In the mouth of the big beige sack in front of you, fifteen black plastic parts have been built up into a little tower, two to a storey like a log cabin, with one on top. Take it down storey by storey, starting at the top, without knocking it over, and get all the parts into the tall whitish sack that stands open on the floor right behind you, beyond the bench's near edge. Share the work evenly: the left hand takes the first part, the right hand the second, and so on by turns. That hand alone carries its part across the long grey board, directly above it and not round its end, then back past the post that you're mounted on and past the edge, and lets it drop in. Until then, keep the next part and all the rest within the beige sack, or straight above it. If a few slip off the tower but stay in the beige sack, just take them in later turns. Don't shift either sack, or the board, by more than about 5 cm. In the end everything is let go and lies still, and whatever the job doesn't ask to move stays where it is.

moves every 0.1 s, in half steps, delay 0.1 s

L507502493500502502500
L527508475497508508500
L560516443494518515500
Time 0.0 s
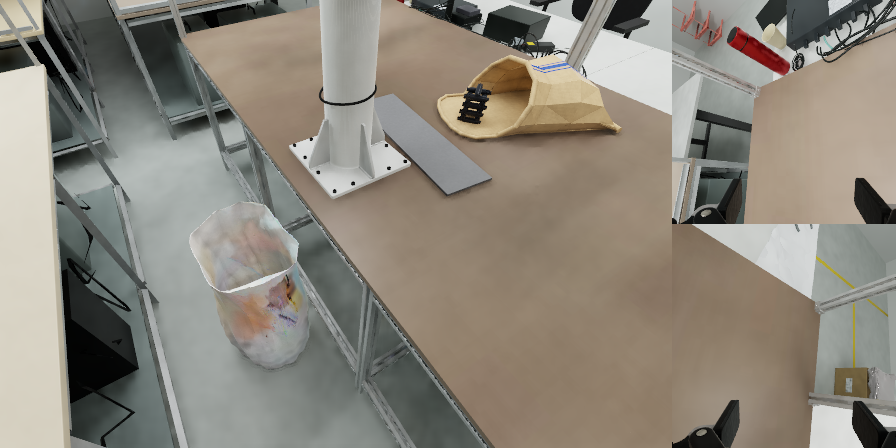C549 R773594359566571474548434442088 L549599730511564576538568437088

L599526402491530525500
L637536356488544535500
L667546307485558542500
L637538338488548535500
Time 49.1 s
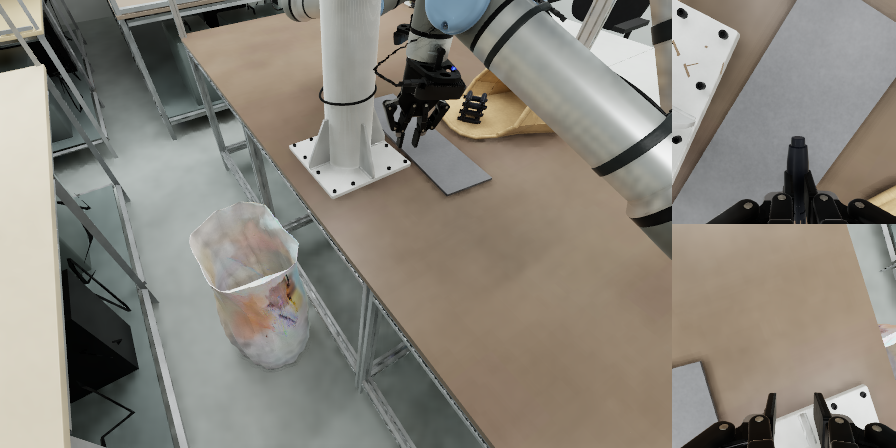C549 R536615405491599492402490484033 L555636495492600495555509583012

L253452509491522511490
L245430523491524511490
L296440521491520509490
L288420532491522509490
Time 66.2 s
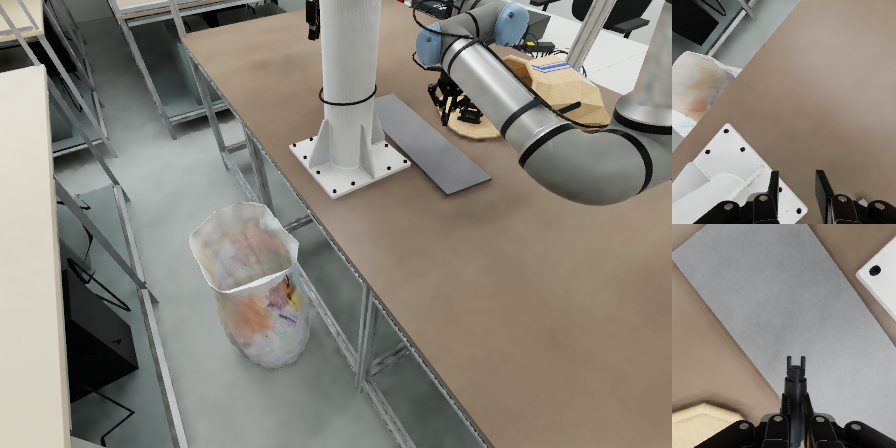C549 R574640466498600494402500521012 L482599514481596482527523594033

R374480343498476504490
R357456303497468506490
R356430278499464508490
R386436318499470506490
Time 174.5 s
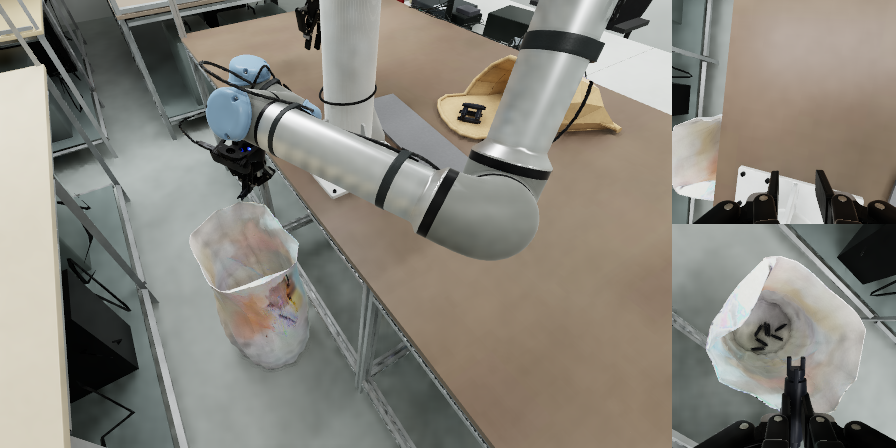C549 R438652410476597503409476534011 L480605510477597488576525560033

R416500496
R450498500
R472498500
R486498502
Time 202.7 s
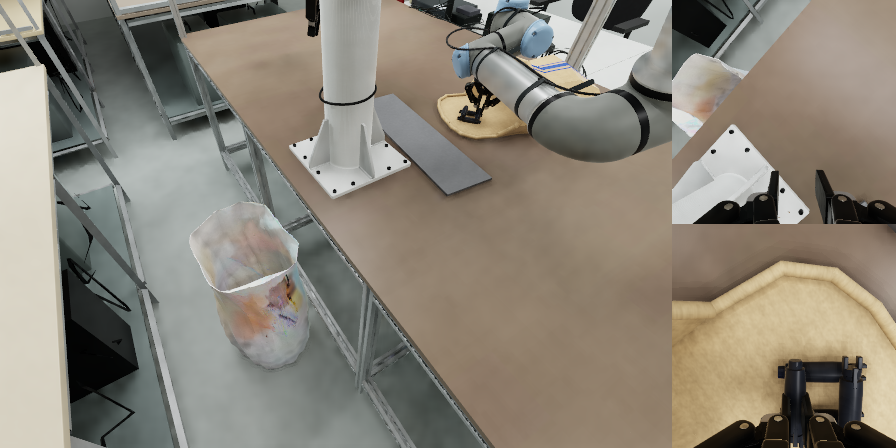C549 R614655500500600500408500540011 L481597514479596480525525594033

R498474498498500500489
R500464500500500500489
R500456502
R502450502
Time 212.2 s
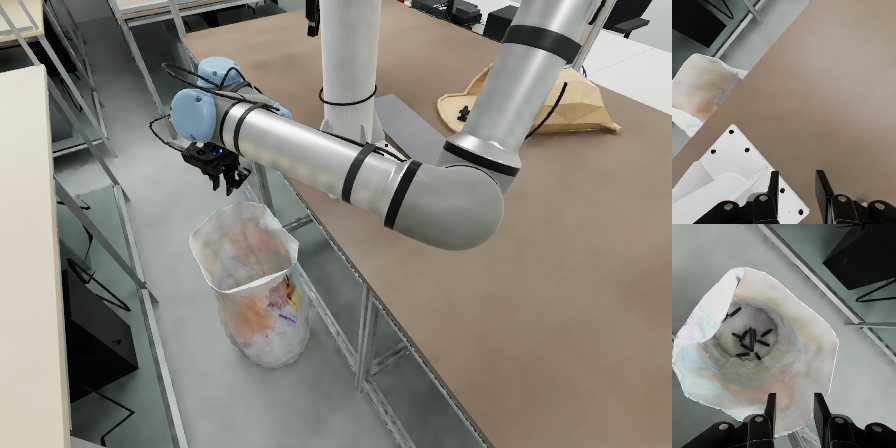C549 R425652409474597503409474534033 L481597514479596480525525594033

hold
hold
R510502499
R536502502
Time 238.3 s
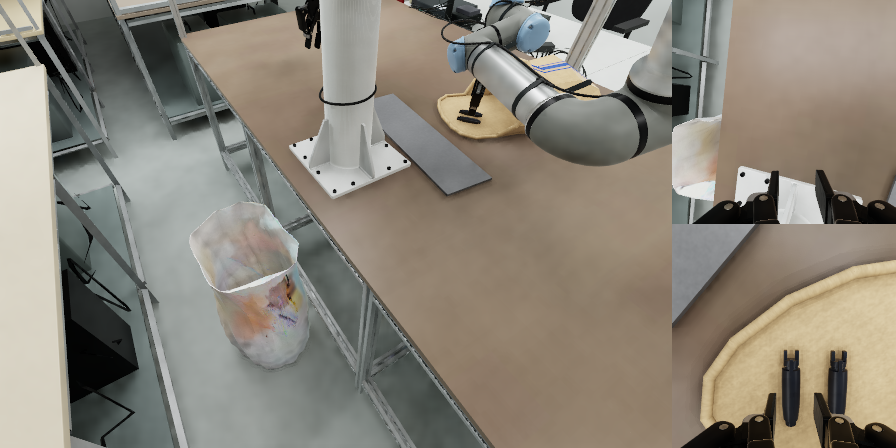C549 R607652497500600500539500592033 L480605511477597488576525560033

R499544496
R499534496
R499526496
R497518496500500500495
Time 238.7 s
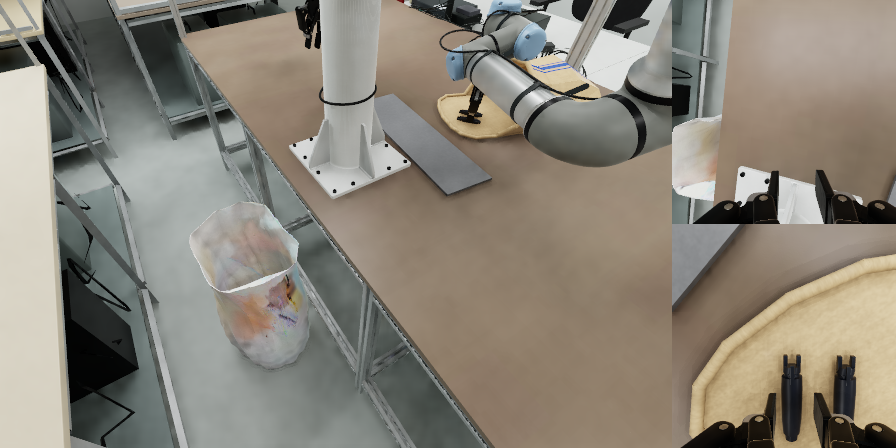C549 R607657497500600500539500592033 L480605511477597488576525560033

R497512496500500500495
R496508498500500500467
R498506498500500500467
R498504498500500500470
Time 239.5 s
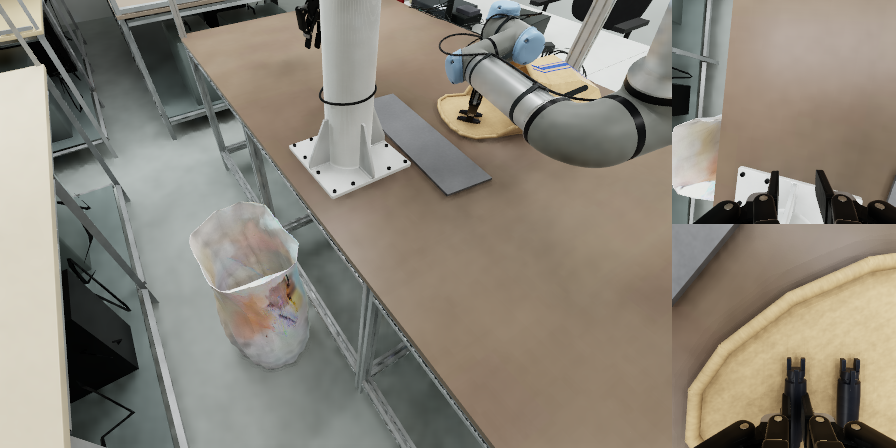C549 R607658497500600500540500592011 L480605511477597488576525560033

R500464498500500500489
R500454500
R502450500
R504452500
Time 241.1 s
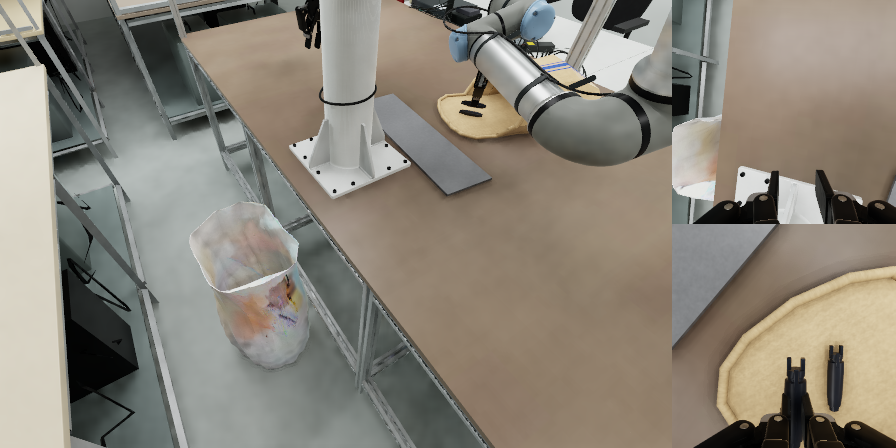C549 R607644496500600499540500592011 L480605511477597488576525560033

R501494504
R500496502
hold
hold
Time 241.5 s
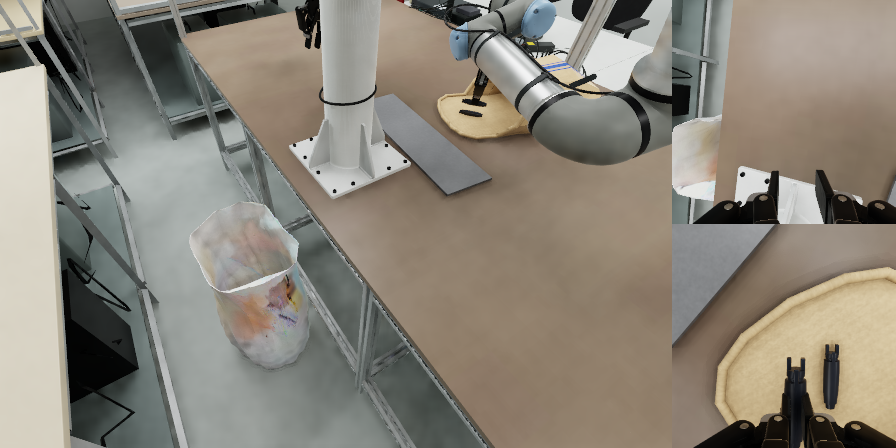C549 R607643496500600500540500592011 L480605511477597488576525560033

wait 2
R489506491500496500490
R458516465498484500490
R413526423498466500490
R361536370496444500490
R315532318496424500490
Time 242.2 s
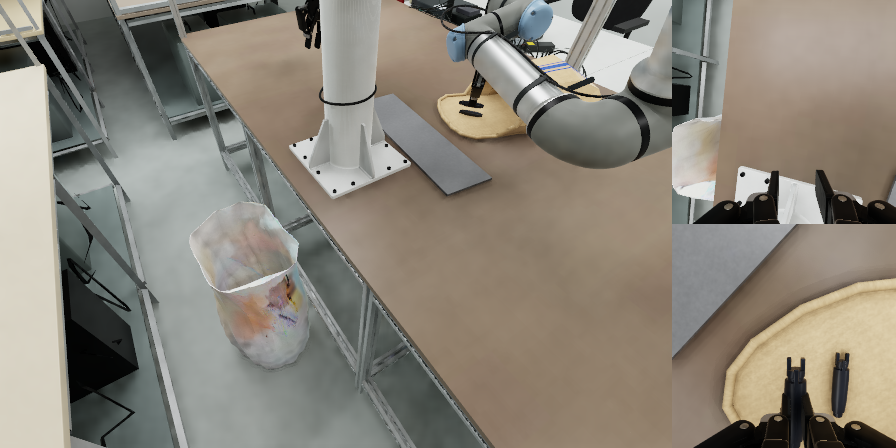C549 R602644493500600500534500594011 L480605511477597488576525560033

R344524343496434500490
R324508309498422502490
R314484279498408502490
R349480318498424502490
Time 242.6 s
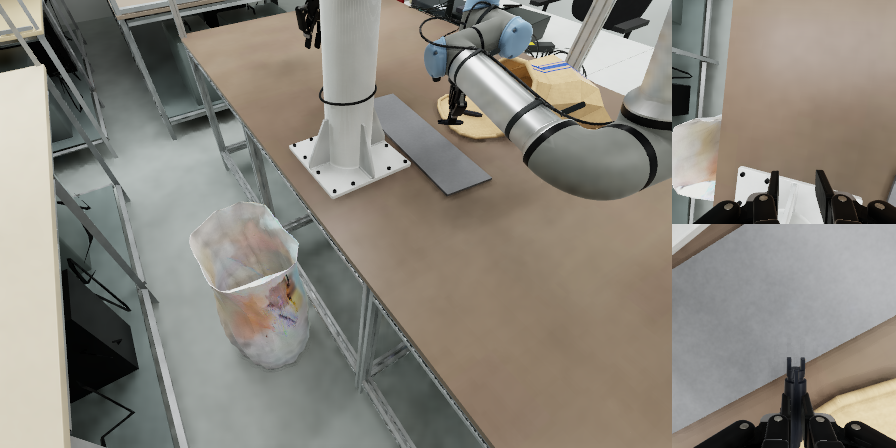C549 R582647473500600499505501600011 L480605511477597488576525560033

R341454287500410504490
R347422269501400504490
R382430314503418504490
R388402301505408507490
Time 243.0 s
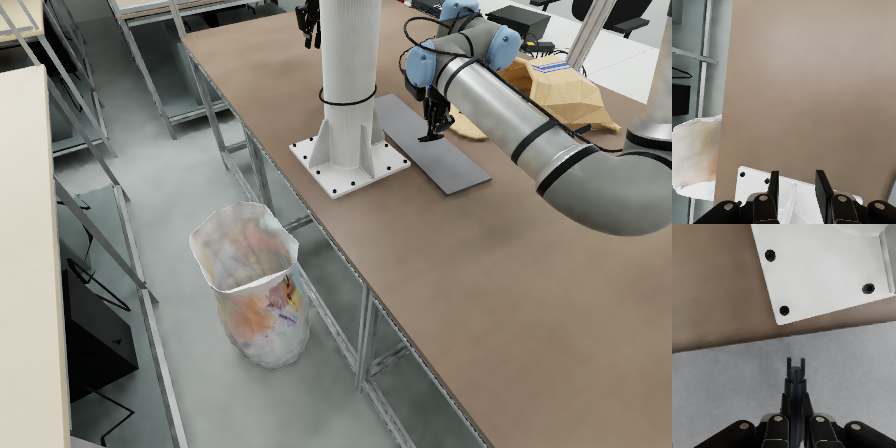C549 R562642448500600498468501595011 L480605511477597488576525560033

R406378303507404507490
R418352302509396509490
R442378348507418507490
R460370368509420507490
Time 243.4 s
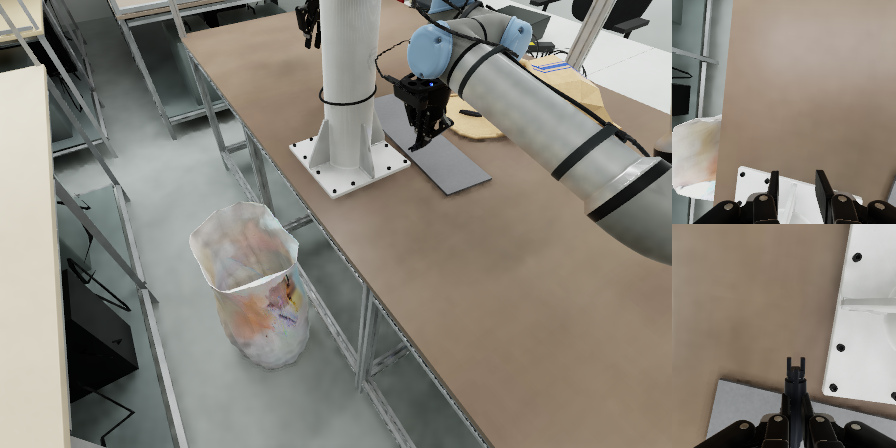C549 R550629424497600501434498575011 L480605511477597488576525560033

R477376392509428507490
R487384412509436507490
R494406433507448505490
R497436457503464504490
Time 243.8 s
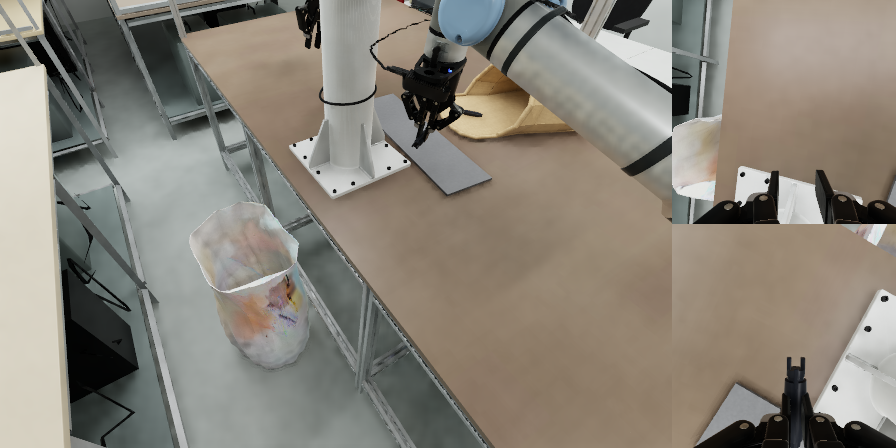C549 R546614410493600503415493552011 L480604511477597488576525560033

R499462474502478502490
R500480486500488500490
R501492492
R500496496
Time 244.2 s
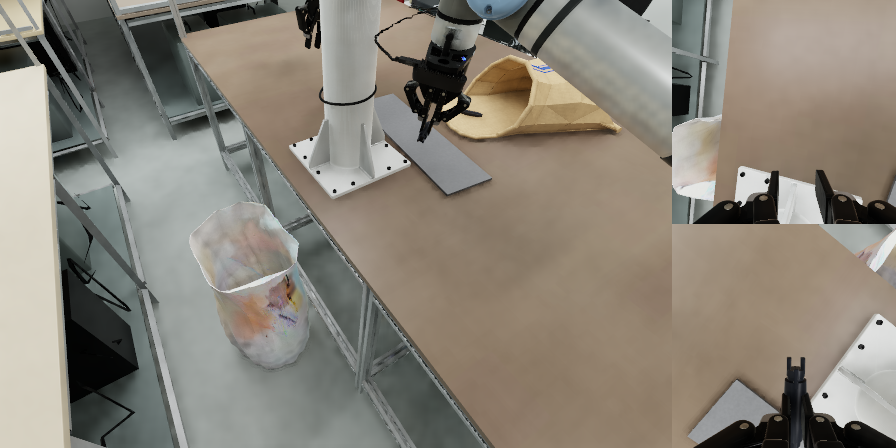C549 R545608407492600503409491542011 L480604511477597488576525560033

hold
hold
hold
R492508501
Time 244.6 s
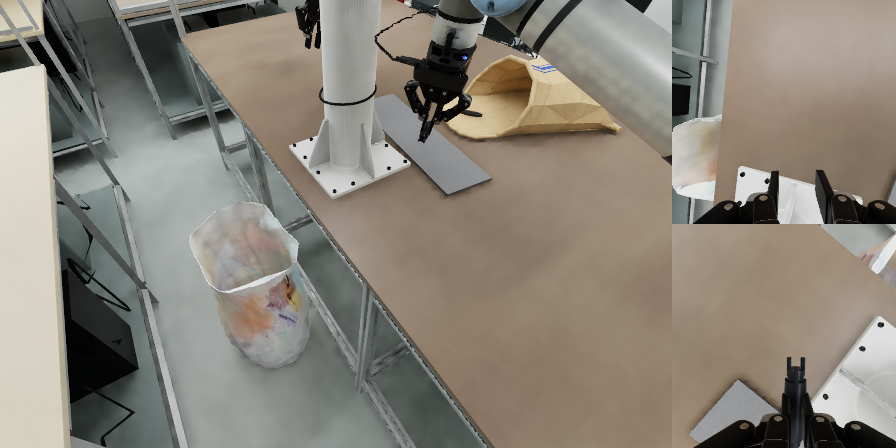C549 R546608406492600503409492540011 L480604511477597488576525560033

R471524504502500502490
R436550510
R395582517501498506490
R350610522501498508490
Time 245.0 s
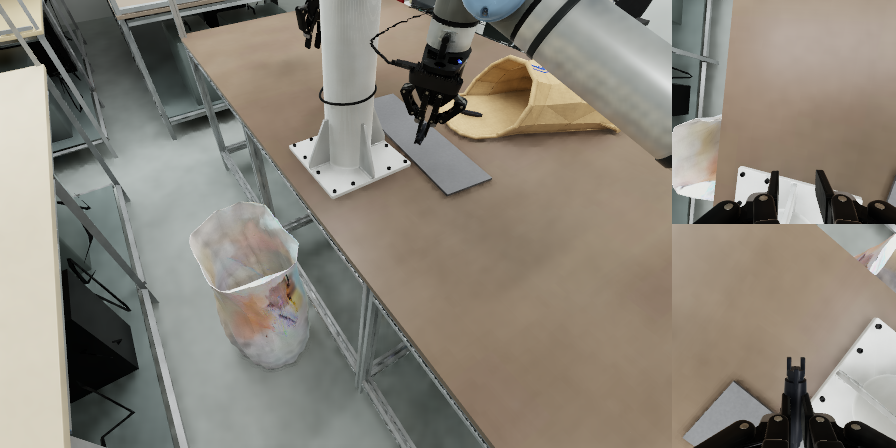C549 R542610407492600503409491540011 L480604511477597488576525560033

R306632524501496510490
R265646525501496510490
R308616520501498508490
R282616517501496508490
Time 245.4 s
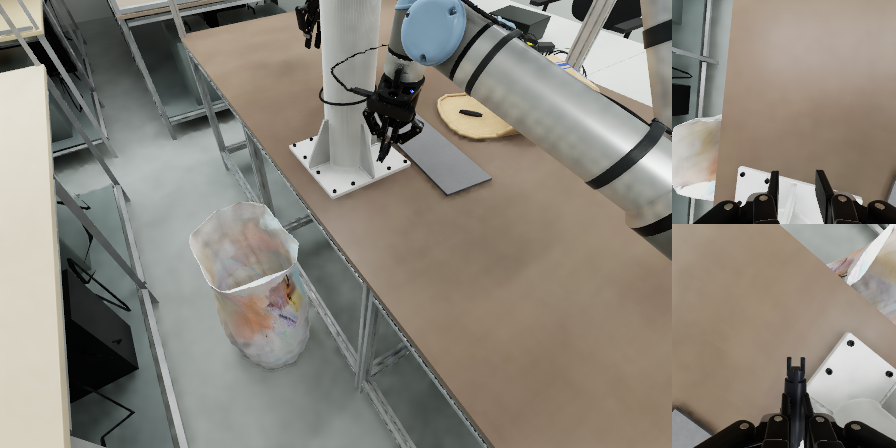C549 R522625409488599504409488538011 L480604511477597488576525560033

R258614516501496510490
R303590512501496508490
R271590510501496510490
R247586505501496510490
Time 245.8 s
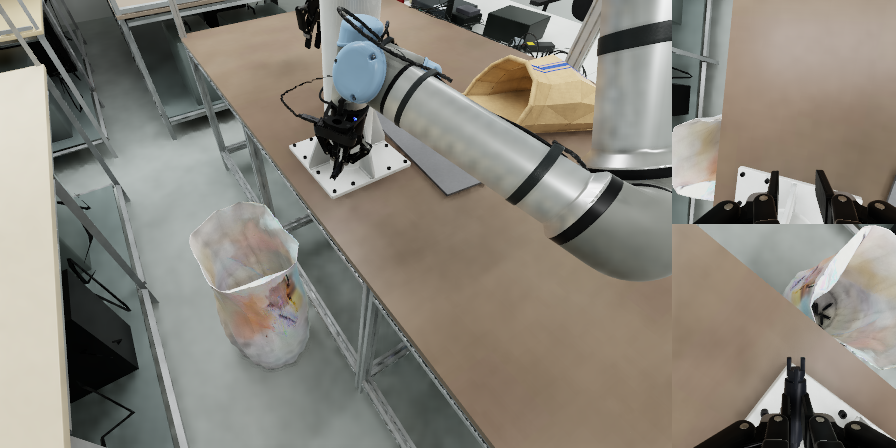C549 R496638411484599504408484537011 L480604511477597488576525560033

R296566503501498508490
R272560500501498510490
R261552496501498510490
R247544493499496512490
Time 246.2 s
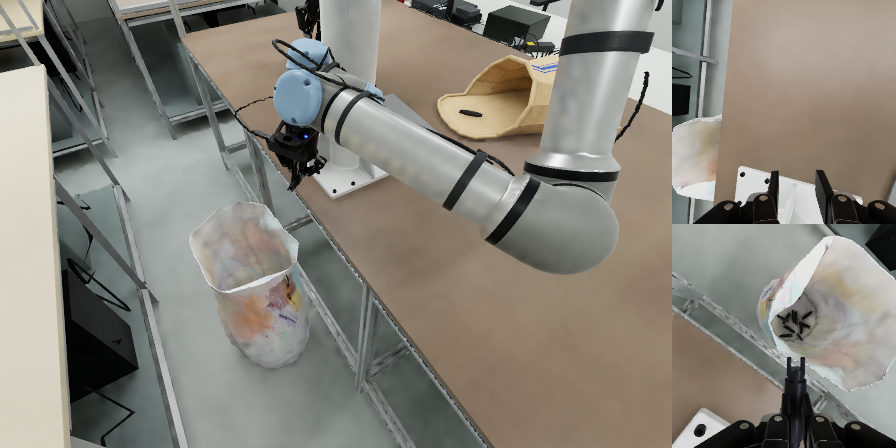C549 R469647411481598504408481535011 L480604511477597488576525560033

R299530493499498508490
R308522490499498508490
R328512491499498508490
R346508491499498506490
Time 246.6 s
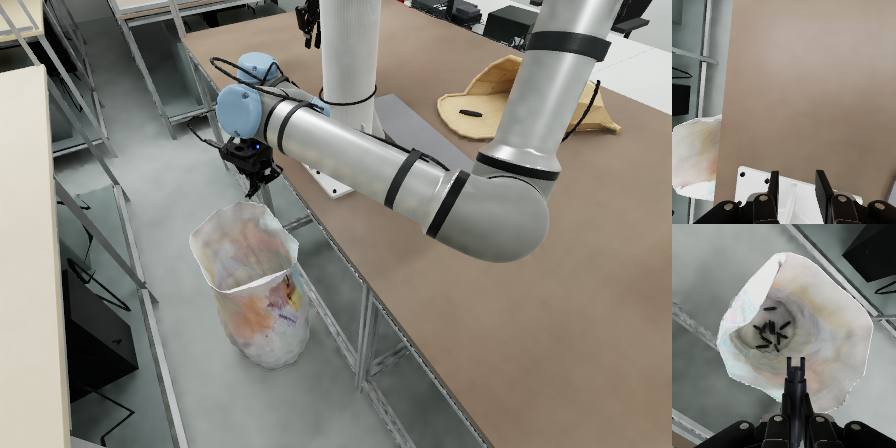C549 R443651411477597503409477534011 L480604511477597488576525560033

R376504493
R416502494
R450500496
R474500499
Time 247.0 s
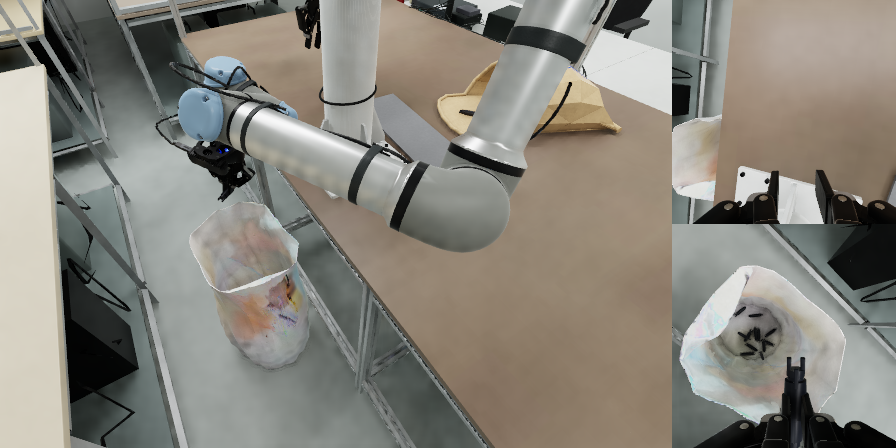C549 R427652409475597503409476533011 L480604511477597488576525560033

R488500500
R494502501
R496502501
hold
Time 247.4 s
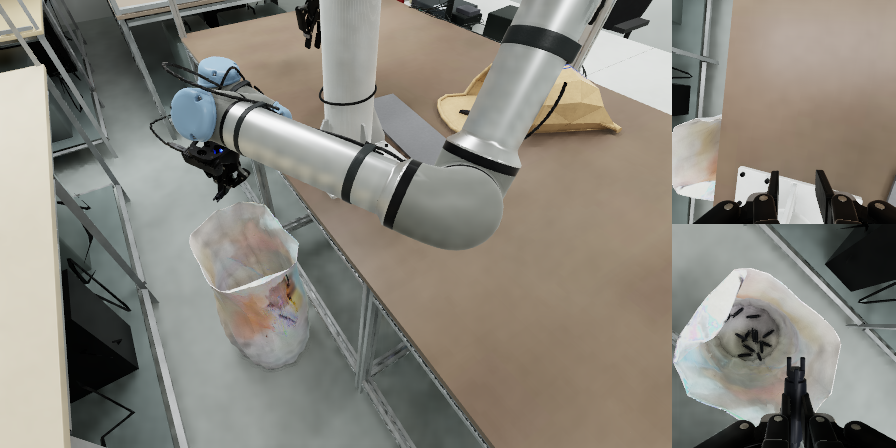C549 R425652409475597503409475533011 L480604511477597488576525560033

hold
hold
R502500500500500502540
R502498500500500502540
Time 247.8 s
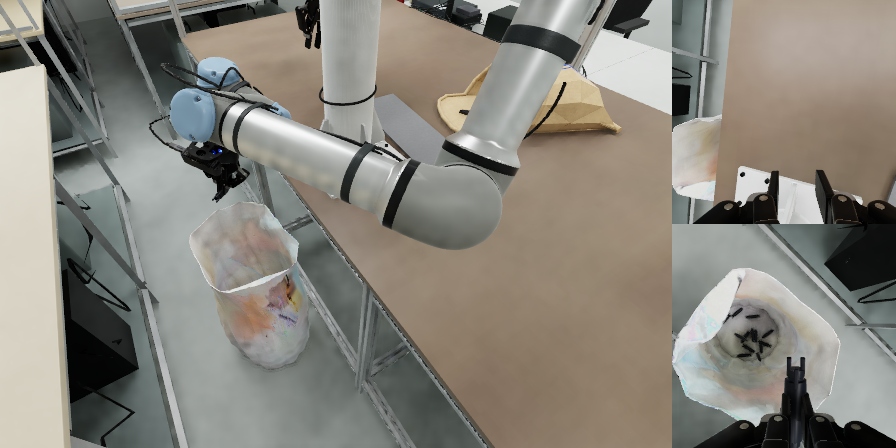C549 R424652409475597503409475533011 L480604511477597488576525560033

R502498500500500502540
R504500500500500500540
R504502500500500500540
R504502499500500500540
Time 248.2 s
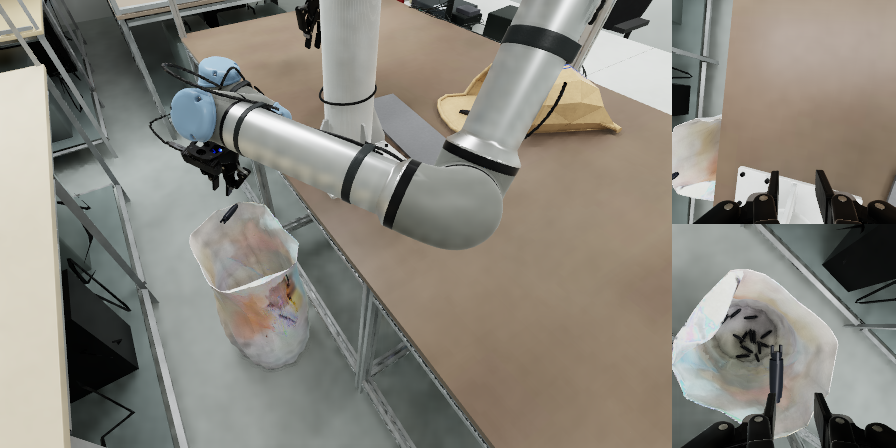C549 R424652409474596503409474533042 L480604511477597488576525560033

R502502498500500500539
R500500500500500500537
R500500500500500500534
R498500500500500500524
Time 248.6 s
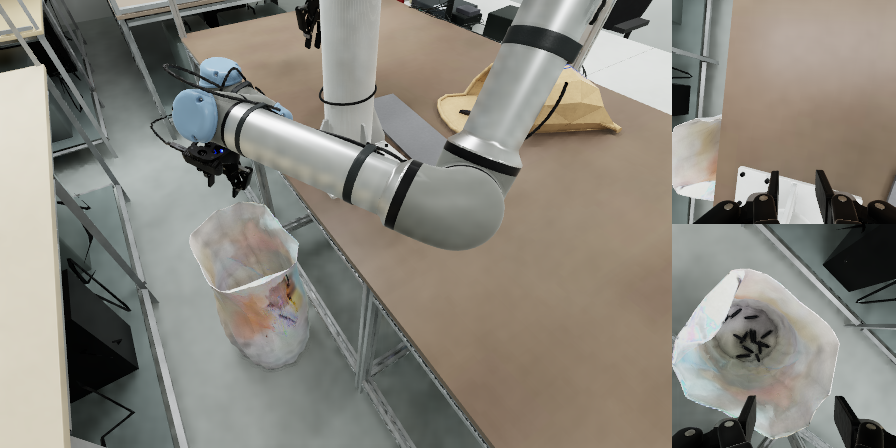C549 R425652409474596503409474533072 L480604511477597488576525560033

R498500500500500500508
hold
hold
hold
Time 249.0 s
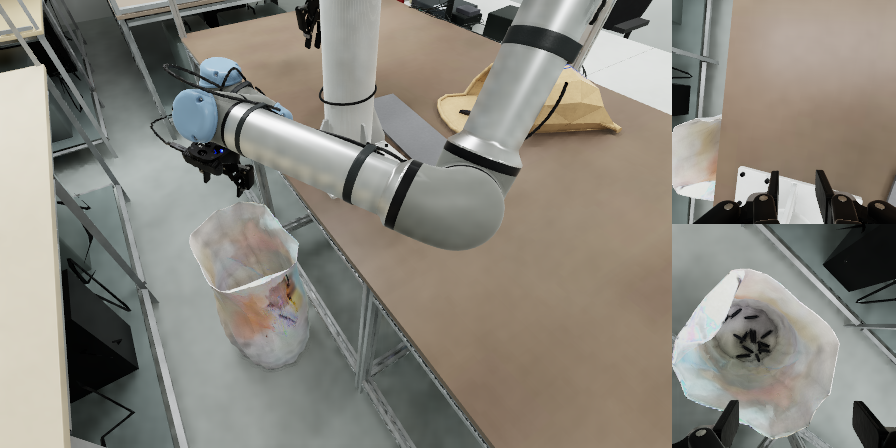C549 R425652409474596503409474533088 L480604511477597488576525560033

R508500501
R534498504500500498500
R574498507500502496500
R624496509501502494500
R676492512501502492500
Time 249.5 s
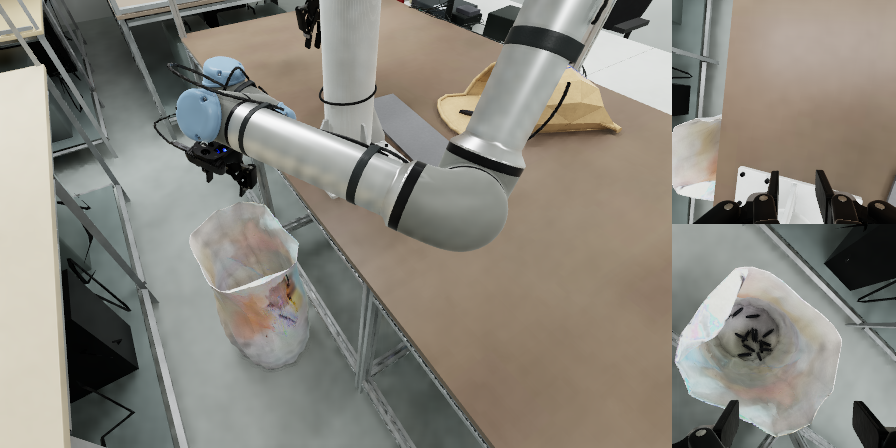C549 R428652410474597503409475534088 L480605511477597488576525560033

R722482512501504490500
R763466511500504488500
R713468506499504490500
R735452503499504490500
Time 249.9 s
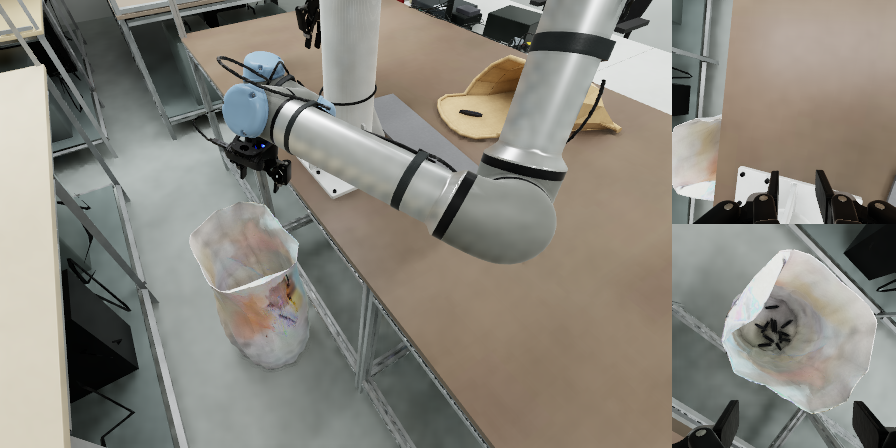C549 R452650411478597504409478535088 L480604511477597488576525560033

R756434500499504490500
R708442500499504492500
R734422495499504490500
R751402491499504490500
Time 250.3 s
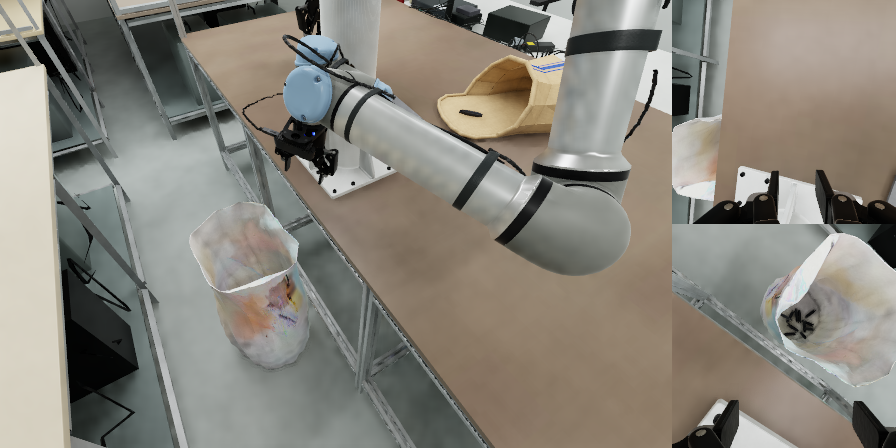C549 R480644412482598504409482537088 L480604511477597488576525560033

R701418491499504492500
R720398485499504492500
R724384482499504492500
R677404484499504492500
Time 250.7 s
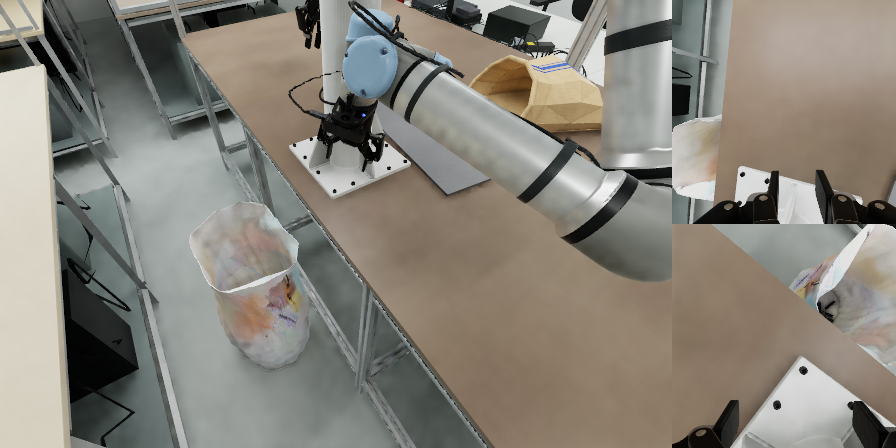C549 R506633411486599504409485538088 L480604511477597488576525560033

R684390481499504492500
R676386478499504492500
R668382477499504492500
R650390478499504494500
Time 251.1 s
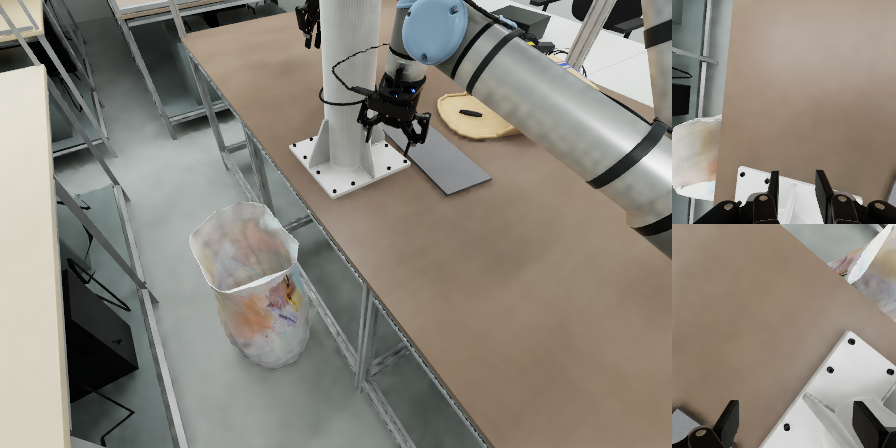C549 R528621409489599504409489540088 L480604511477597488576525560033

R615412482
R576440487
R545464492
R525482495
